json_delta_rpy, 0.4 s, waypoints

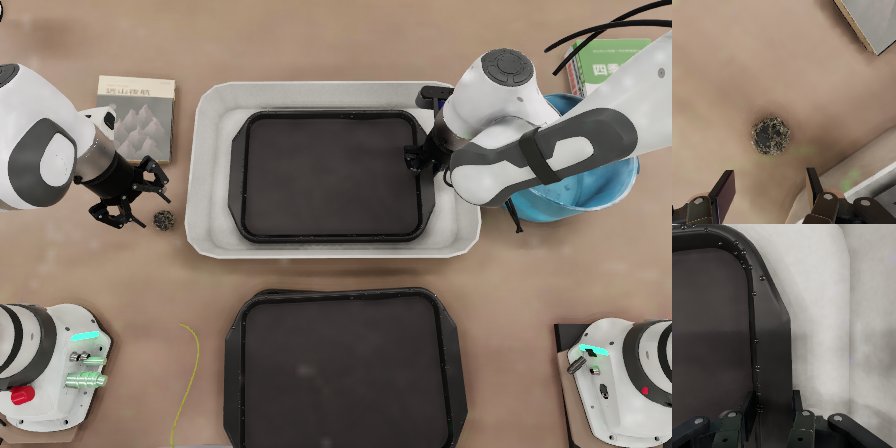R 369 -177 25, 0 11 -99, 2 -99 -11, 34. L 251 365 77, -16 -19 -97, 78 -63 0, 62. Camera 1 3 860, 28 1 -96, 2 -100 0

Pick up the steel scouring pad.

{"right": {"position": {"x": -1.4, "y": -1.8, "z": -2.0}, "rotation": {"roll": -0.4, "pitch": 0.6, "yaw": 0.0}, "grip": 0.00}, "left": {"position": {"x": -4.7, "y": 2.0, "z": -51.7}, "rotation": {"roll": 0.0, "pitch": 0.2, "yaw": 0.0}, "grip": 0.71}}
